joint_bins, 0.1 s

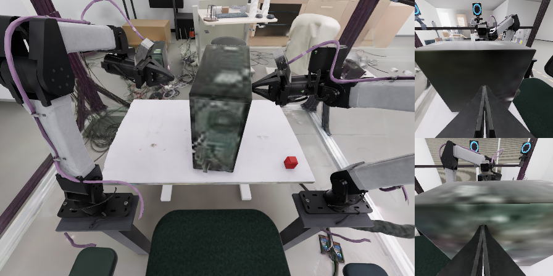R joints 23 68 40 13 -58 -13, 242 -104 285, 14 98 -14, 99 -14 -1, 0. L joints -9 107 89 -88 82 106, 293 145 289, -19 -97 -13, -98 19 0, 0. Camera -209 43 565, 67 -2 -74, -2 -100 2

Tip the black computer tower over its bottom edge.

134 130 132 123 133 130 0 128 129 129 125 128 131 0
